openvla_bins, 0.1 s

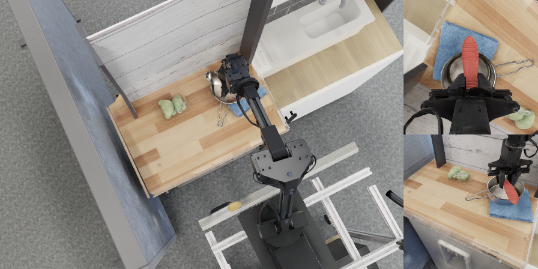R 75 -126 1033, 0 17 99, -49 86 -15, 21. Camera 1053, 0 -17 -99

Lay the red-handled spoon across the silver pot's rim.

128 127 128 129 127 127 183
